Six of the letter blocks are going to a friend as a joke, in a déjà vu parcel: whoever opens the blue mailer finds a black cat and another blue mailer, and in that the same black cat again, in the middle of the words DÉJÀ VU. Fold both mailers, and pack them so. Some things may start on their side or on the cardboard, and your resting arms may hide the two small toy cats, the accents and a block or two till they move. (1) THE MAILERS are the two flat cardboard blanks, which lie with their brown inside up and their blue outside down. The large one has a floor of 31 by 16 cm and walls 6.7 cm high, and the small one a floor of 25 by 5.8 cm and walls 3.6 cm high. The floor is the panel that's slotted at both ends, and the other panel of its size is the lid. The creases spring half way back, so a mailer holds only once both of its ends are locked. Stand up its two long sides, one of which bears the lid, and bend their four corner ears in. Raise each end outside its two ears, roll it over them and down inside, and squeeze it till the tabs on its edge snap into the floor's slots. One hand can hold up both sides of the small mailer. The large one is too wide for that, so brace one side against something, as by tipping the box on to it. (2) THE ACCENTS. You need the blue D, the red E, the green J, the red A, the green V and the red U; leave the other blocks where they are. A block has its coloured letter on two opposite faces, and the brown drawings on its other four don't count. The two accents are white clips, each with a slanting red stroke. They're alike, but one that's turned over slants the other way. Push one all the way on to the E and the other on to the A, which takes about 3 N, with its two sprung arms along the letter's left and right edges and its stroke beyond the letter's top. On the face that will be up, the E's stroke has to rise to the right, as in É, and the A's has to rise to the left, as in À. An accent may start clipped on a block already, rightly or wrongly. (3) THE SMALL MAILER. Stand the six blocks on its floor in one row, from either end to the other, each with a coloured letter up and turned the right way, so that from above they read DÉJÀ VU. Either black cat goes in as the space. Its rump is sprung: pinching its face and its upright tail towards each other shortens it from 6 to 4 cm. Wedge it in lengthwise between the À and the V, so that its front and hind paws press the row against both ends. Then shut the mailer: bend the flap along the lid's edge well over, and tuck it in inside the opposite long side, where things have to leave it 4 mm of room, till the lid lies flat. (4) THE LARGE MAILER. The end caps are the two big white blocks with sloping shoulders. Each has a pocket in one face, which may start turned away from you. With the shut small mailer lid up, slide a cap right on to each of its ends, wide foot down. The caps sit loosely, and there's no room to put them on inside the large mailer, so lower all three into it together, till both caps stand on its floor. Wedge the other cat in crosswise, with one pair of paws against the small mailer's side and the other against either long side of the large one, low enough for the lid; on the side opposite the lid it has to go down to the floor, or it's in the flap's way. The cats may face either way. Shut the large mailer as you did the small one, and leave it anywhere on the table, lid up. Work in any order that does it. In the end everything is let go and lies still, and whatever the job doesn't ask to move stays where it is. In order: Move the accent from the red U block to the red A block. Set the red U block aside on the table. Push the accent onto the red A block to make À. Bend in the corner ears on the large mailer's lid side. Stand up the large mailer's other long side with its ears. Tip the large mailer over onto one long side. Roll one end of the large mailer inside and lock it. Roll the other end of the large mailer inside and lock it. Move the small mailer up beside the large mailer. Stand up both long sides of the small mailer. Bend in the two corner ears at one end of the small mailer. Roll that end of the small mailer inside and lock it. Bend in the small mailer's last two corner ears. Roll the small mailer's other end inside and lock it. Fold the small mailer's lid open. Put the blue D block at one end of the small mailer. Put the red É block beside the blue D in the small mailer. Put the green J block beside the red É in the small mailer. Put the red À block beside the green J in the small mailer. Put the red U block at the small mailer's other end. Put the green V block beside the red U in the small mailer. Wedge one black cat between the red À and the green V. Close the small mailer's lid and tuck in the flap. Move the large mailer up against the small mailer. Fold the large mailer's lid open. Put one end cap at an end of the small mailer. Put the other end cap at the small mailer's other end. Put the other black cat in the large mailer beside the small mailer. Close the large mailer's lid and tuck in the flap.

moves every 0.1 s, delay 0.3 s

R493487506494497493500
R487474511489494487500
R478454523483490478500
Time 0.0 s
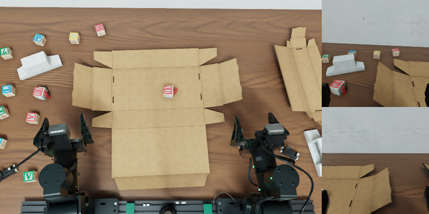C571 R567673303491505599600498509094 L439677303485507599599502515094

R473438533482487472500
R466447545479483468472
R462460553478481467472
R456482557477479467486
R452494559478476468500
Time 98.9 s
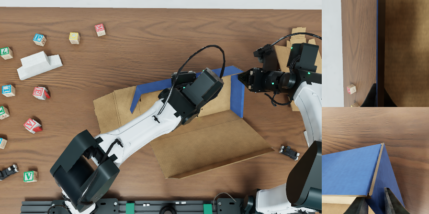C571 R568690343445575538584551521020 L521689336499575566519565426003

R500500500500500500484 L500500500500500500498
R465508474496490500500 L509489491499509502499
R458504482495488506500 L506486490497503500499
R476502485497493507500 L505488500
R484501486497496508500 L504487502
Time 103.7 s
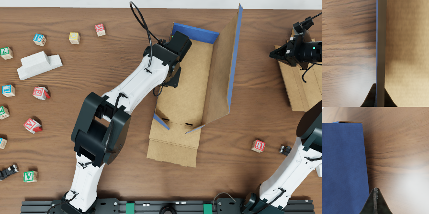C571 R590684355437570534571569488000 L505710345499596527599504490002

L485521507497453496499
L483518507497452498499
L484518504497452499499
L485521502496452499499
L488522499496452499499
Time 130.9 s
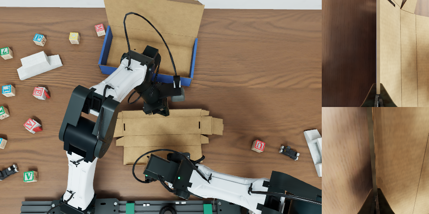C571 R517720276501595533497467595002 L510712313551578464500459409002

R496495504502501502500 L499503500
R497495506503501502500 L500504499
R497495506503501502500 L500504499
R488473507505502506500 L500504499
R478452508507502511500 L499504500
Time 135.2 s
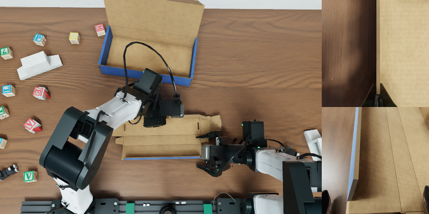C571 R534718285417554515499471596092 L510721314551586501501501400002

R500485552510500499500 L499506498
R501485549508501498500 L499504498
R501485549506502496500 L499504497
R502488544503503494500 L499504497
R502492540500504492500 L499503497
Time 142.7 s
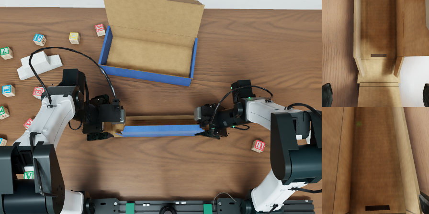C571 R534720307425567499498500600064 L465709306547588501501500400090

L510530490495499502500
L511533492495500502500
L506525498497500502500
L500516500499500502500
L498509500500501502470
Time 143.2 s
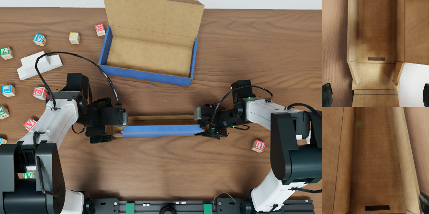C571 R534720307425567499498500600064 L468715305547588502502501400090

L499508498499501502470
L499508497498501502486
L499508497
L499508498
L499508498
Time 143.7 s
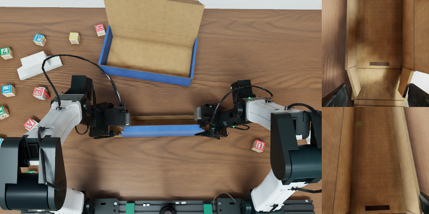C571 R534720307425567499498500600064 L468717306547588503503502400061

L499507497498501502467
L499506497498501502467
L499504498499501501485
L500502499
hold
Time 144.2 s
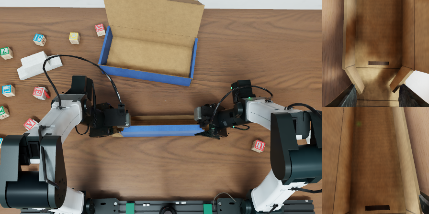C571 R534720307425567499498500600064 L468718305547588502503501400036

hold
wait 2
L503499500500500495500
L505498500500500489500
L507498500501500486500
L510497500501500484500
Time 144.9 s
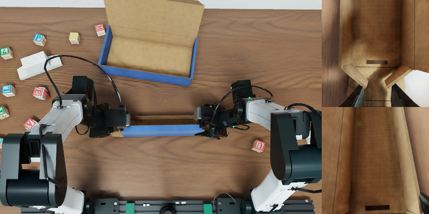C571 R534720307425567499498500600064 L468719305546589501502500400028

L511496500501500484500
L512495501501500483500
L511495501501500484500
L510495501501500485500
L508495501501500489500
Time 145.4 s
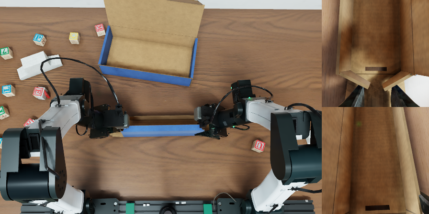C571 R534720307425567499498500600064 L470720305557582501501500400028

L506495501501500493500
L488485509505499506500
L470475518509499517500
L461462520509497518500
L457451522509494515500
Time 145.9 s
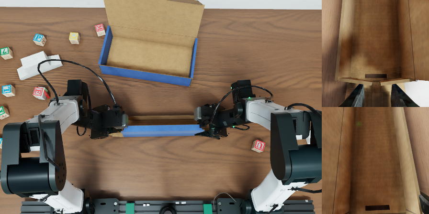C571 R534720307425567499498500600064 L471721305562578500501499400028

L467466511497483507500
L478482503486473501500
L484494501479463498472
L484497504476457497472
L483499506476454497493
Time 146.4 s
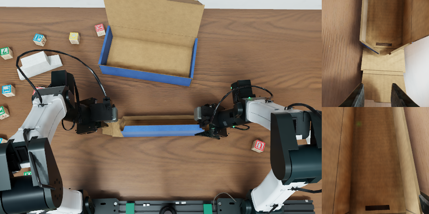C571 R534720307426567499498500600064 L459710306550586503512496401028

L483500506475453497500
L483500506475453497500
L483501506475453497500
L483500506475453497500
L483499507475453497500
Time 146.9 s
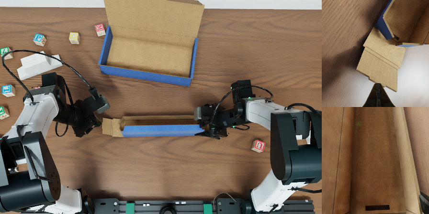C571 R534720307425567499498500600064 L455712305551586502558467426000

L486501503475455497500
L488503499475457497500
L491501499482467497500
L492500500488477498500
L495499500493487498500
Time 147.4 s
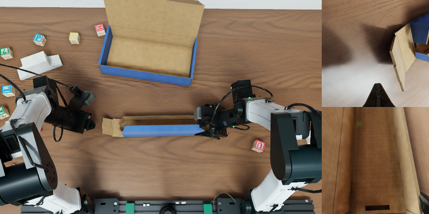C571 R534720307425567499498500600064 L450715305551586502584450479000

L497499500496492498500
L497498500498494498500
L497497501498495498500
L498497501499496498500
L499497501499497499500
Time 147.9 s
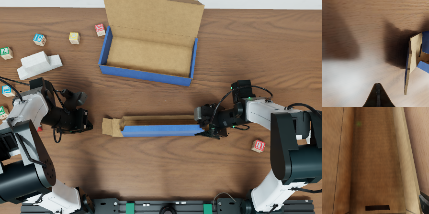C571 R534720307426567499498500600064 L449715305552586502586449498000

L499497502
L500497502
L499497502
L499498502
L499498503
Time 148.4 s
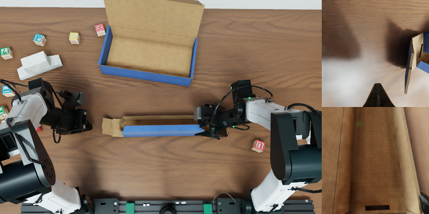C571 R534720307425567499498500600064 L448715304552585502585448501000

L499498503
L499498503
L499499502
hold
hold
hold
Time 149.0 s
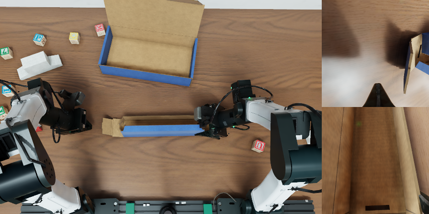C571 R534720307426567499498500600064 L448715305552585502585448501000

L508509494498500499500
L516519487495501498500
L517524486495501498500
L516526486495501498500
L508516496498500499500
L502508503501500500500
L516504500501500490500
L532503496500501480500
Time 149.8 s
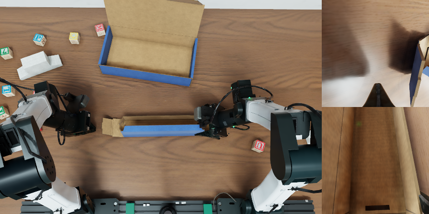C571 R534720307426567499498500600064 L451720304553585501585447502000

L538502494500501476500
L538500494500502477500
L529492500502503486500
L520485506503504495500
L514489506501508498500
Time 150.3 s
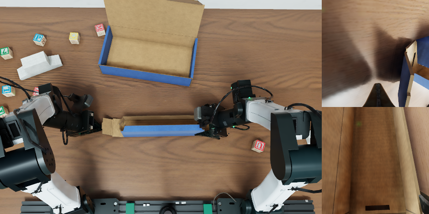C571 R534720307426567499498500600064 L458721305567574503574433503000

L510493506499511497500
L508496504497513496500
L510500499494514495500
L517496498494511493538
L523492498495509491538
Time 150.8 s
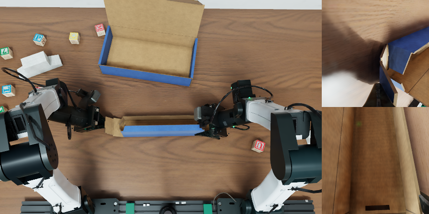C571 R534720307426567499498500600063 L463716307572569494569428500000

L529489494496505490521
L533487490496502490500
L531491490496500493500
L529495489495499496500
L518499494498499499500
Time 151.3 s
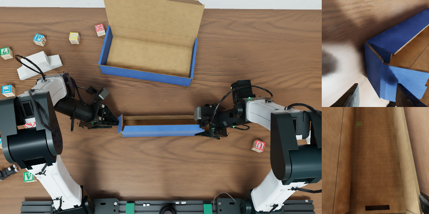C571 R534720307426567499498500600063 L470713306576562482563422499037

L508501500501500500500
L503503495498499509500
L502504490495499518500
L501505490495499526500
L499506491496499530500
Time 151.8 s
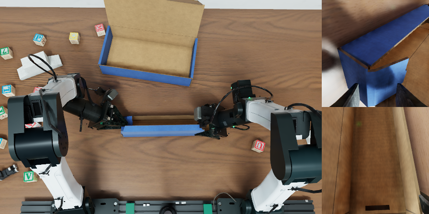C571 R534720307426567499498500600063 L475713306577560480562422503037

L498506497499498531496
L496505503501497531500
L495506503502497531500
L495506504502497530500
L494510504502497530500
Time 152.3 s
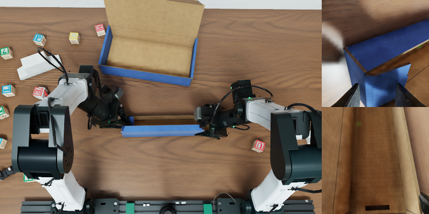C571 R534720307425567499498500600063 L477714305553582479584446502034

L492514503501498530500
L492514504502498530490
L491514505502497531490
L494513504501498526495
L497511502501499521500
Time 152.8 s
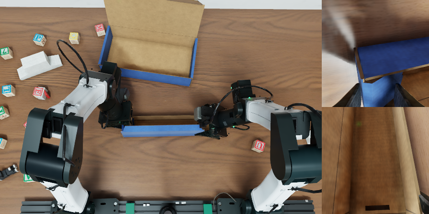C571 R534720307425567499498500600063 L477717306523595479597477502029

L498508499500500512500
L499506496499501506500
L494504495498500503489
L489503493498500503489
L490503494499500502487
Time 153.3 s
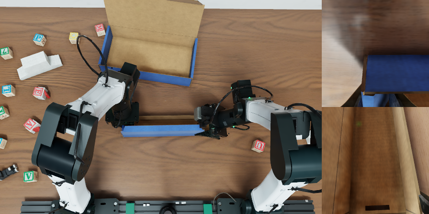C571 R534720307425567499498500600063 L476720306503598480600497502025

L493503493499500501491
L497504494499501500491
L500505496499501501492
L500505496499500501493
L500505496499500501493
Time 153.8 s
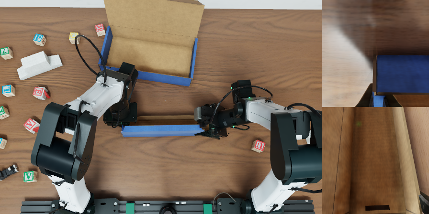C571 R534720307425567499498500600063 L474720306501598480600500502008

L499505496
L499505496
L499505496
L499505496
L499504495
L498504495
L498504495
L498504495
L498504495
L498504495
L498504495
L498504495
L498504495
R500500500501500500526 L500500502500500500493
R500500500501500500526 L503497509503500499493
R512488510507500500513 L501499505501500500493
R524476520513499500500 L499501500
R531472521512500493500
R531468522511501487500
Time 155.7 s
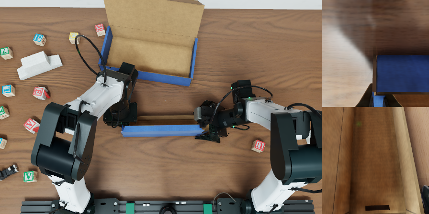C571 R534720307426567498498500600088 L474720306501598480600500501008

R523474511505501479500
R520483502500502472500
R511484501499501478500
R502480502500500487500
R499481508503501495500
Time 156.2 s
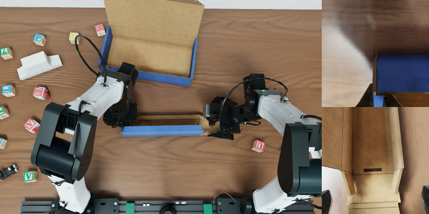C571 R545714307443582499497499600089 L474720306501598480600500501008

R497484510504501500500
R496487510504502502500
R495487509503502504500
R494487509503502504500
R494487509503501505500
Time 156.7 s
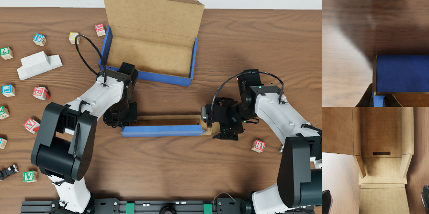C571 R547712306456590496495502600089 L474720306501598480600500501008

R494488507503501504500
R494491504502501504500
R496495501501501503500
R497498501
hold
